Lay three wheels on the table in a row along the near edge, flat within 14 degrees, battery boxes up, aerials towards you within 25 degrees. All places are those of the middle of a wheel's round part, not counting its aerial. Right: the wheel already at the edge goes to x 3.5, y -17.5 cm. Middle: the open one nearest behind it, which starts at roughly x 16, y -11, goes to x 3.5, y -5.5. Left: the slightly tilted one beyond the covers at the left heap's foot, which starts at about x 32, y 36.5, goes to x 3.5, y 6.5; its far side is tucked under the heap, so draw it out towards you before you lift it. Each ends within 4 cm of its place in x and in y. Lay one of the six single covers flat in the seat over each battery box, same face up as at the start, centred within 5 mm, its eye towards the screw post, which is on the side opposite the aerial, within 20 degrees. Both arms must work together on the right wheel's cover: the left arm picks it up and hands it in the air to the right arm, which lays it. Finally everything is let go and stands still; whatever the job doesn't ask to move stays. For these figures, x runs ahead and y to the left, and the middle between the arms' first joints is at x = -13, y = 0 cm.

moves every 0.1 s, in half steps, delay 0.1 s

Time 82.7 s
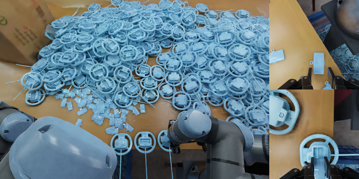C564 R541679273500600500501500400023 L407687273530594483451500413036

R514506500 L506506499500506500500
R513506502 L506506499
R513506502 L506506499500506500500
R512504501 L506504499
R510504499 L506506499
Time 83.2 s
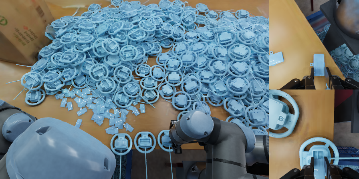C564 R543680273500600500501500400023 L408688273529594482448500414026

R509504501 L503506499
R509504501 L503506499
R509504501 L502506501
R509504501 L502504501
R507504500
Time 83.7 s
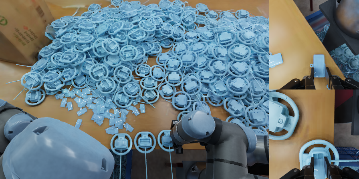C564 R544681273500600500501500400023 L408689272529594482447500415026

R507504500
R507506500
R507504500
R506506502
R504506501
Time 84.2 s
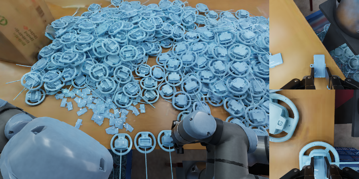C564 R545682273500600500501500400023 L408689273529594482447500415026

R503506499
hold
hold
hold
hold
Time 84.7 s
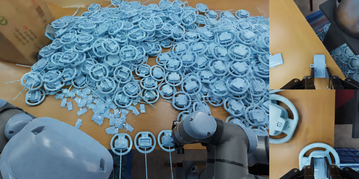C564 R546682273500600500501500400023 L408689273529594482447500415026

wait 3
R499498502500500500540 L500500500500500500474
R499498502500500500540 L500500500500500500474
R500498500501500498540 L500500500500500500474
R500500500501500498540
R504478508501500498540 L515484503500494500477
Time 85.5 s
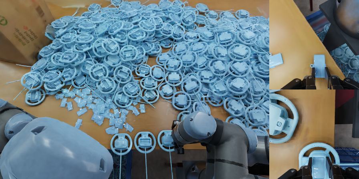C564 R546682273500600500501500400039 L408689273529594482447500415023

R507456514500500500540 L530466505500488500477
R519426544500500500526 L567442515500474500477
R532402571500500500525 L598424522500464500490
R542388592500500500519 L625410528500454500490
R550380605500500500505 L645402531500446500490
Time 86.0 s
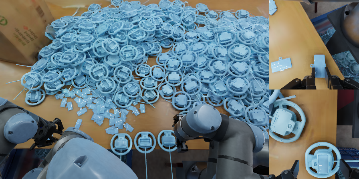C564 R547676276500600500501500400083 L413684274530594484453500412023

R544404586 L624418527500454500490
R534430565 L601434521500462500490
R523456542 L577450515500472500490
R514472526 L558462510500478500490
R510482518 L547468509500482500490
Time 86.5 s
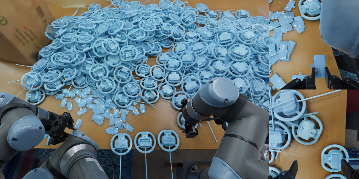C564 R553661289500600500501500400088 L432672278533594492476500403023

R508486513 L541472508500486500490
R507490512 L536476507500486500490
R506492509 L533478508500488500490
R504492508 L529480507500490500490
R504494505 L523484505500492500490
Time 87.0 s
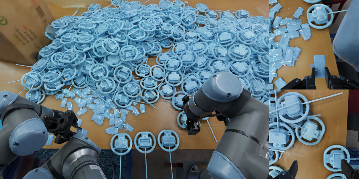C564 R554659292500600500501500400088 L438668279534594494484500401023

R502496504 L520486506500492500490
R503498502 L518486505500492500490
L518486505500494500490
L517488504500494500490
L517488504
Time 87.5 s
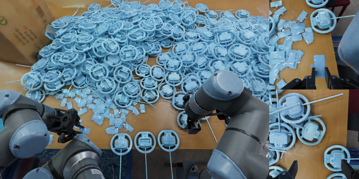C564 R554659292500600500501500400088 L442666280534594496488500401023

L514490504500494500490
L514490504
L512490503
L511492502502496501490
L509492504
